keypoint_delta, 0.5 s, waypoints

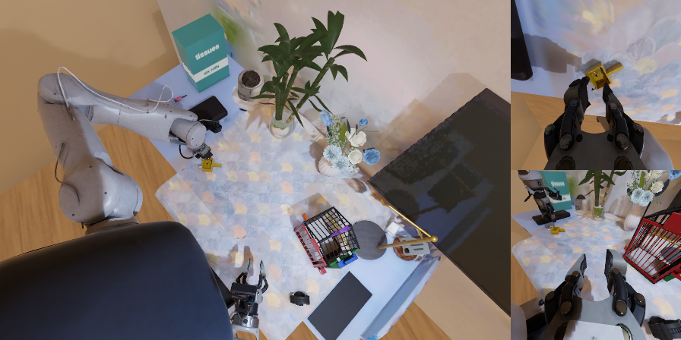R 1 847 16, 16 9 98, 99 -5 -16, 34. L -206 945 432, 5 100 7, 82 0 -57, 22. Camera 1020, 0 93 36, 100 0 0

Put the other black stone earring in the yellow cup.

R500500500496500500504500499 L646458420483497461494502461
